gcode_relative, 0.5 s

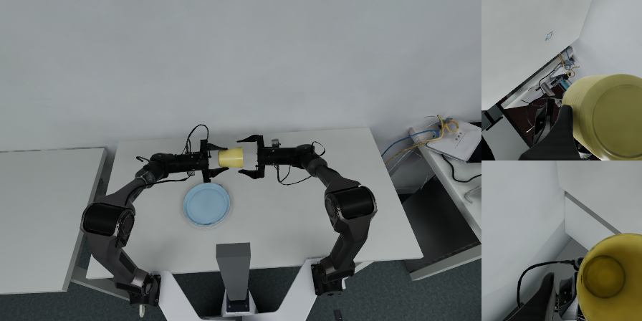R 372 -43 223, 30 89 -35, -76 1 -64, 96. L 367 19 225, 31 -88 -36, 76 0 64, 62. Camera -160 -26 998, 55 -1 -83, -5 -100 -2

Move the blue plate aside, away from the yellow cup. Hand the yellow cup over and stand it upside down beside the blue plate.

T1 G91 G1 X-52.5 Y-57.1 Z-16.2 A-15.8 B-2.4 C8.4 S79.0
T2 G91 G1 X-7.3 Y-8.3 Z-16.3 A6.7 B-3.7 C-5.8 S55.9
